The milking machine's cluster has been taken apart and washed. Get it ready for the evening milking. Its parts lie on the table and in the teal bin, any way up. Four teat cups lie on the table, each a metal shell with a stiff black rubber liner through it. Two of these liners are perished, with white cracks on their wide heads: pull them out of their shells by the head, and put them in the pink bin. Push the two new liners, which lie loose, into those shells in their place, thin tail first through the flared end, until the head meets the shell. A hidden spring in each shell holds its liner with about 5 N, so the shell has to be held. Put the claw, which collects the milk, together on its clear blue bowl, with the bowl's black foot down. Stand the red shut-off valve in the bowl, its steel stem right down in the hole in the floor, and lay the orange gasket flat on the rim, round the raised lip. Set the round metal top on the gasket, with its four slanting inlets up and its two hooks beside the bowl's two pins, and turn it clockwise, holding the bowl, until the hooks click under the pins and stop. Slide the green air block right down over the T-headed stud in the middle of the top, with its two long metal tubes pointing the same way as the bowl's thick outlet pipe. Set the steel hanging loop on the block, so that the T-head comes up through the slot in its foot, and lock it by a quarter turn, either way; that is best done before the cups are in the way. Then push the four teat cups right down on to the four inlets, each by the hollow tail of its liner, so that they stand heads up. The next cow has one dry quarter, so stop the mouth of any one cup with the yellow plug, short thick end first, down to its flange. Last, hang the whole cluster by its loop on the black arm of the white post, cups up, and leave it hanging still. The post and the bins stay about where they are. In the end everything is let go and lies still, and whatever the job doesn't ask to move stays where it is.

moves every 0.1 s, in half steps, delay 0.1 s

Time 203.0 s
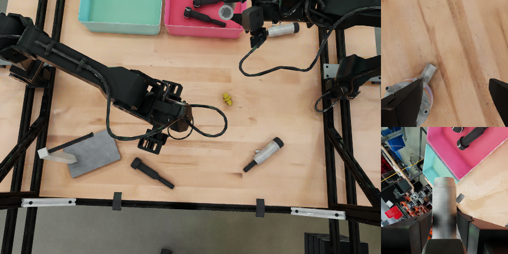C578 R522663361420550533521575437030 L481696285524597497460507409057

L383546403509526510500
L398534429508522508500
L421528451506516507500
L455514472503510503500
L484506491
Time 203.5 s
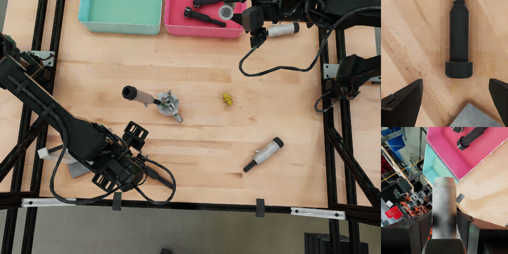C578 R522663361420550533521575437030 L459704268518598499445509417057

hold
hold
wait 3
L503510499
L505522498
L505530498500498500500
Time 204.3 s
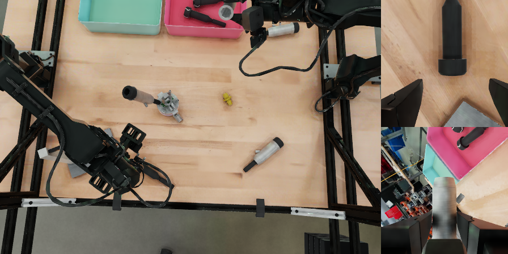C578 R522663361420550533521575437030 L459705268518598499444509417057

L507532499
L504520500
L504520500
L505524498499500497500
L507530499
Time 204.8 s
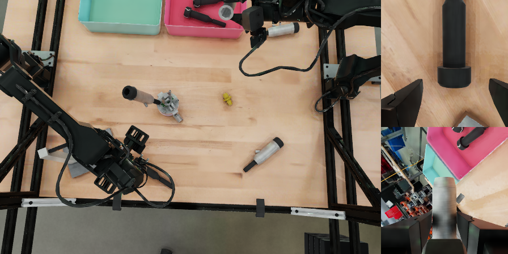C578 R522663361420550533521575437030 L460711268518598499445509417057

L507530499
L504522500
L502510501500500500460
L500502500500502500460
L500502500502500501460
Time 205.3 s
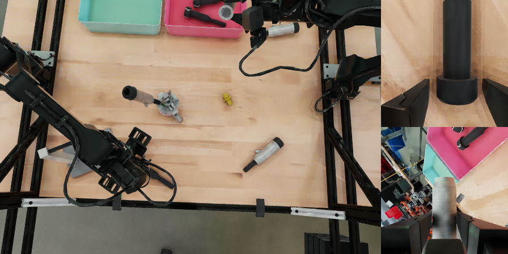C578 R521663361420550533521575437030 L461716268519598498445510417039

L498502499500500500467
L498500499500500500467
L498502499499500502467
R501504503 L499456502
L499410502
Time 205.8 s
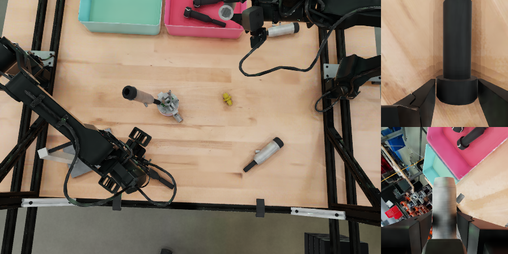C578 R521663361420550533521575437030 L461715268519598499445510417034

L499430502
L498478499
hold
hold
hold
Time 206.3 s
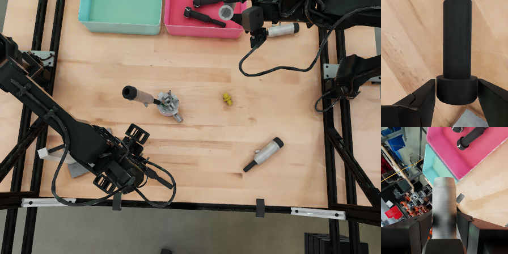C578 R521663361420550533521575437030 L461705268519598498445509417034

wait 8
L502498501
L510498502497494497490
L519492501492486494490
L526490505488476493490
L537486505482468490490
L544482508479462489490
L549478512475458487490
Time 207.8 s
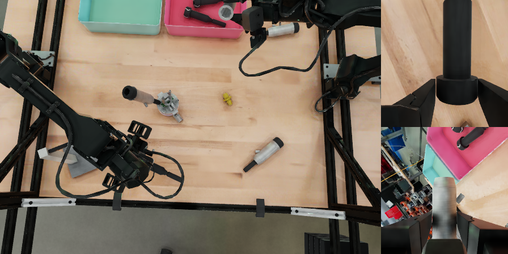C578 R522663361420550533521575437030 L467703268525596493462504408034

L557474515469454487490
L563470520465448485490
L568462524461444484490
L568456529457444484490
L570450536455442483490
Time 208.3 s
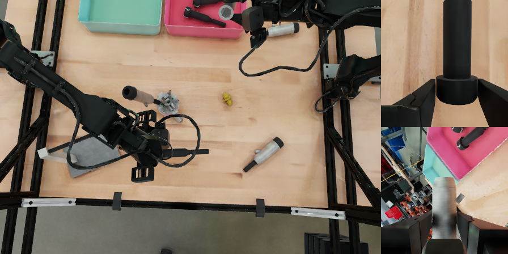C578 R522663361420550533521575437030 L482697273544588482504478402034

L570448540451442482490
L569442548449442481490
L564436553445444481490
L562430559441446480490
L557430565441448480490
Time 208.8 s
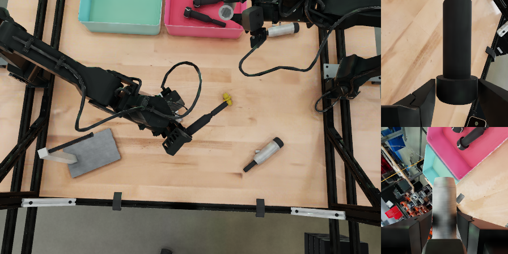C578 R522663361420550533521575437030 L499684284568570477541438434034

L551426569442452478490
L543424573442456478490
L534422573443460476490
L528426573443464476490
L522428572446468475490
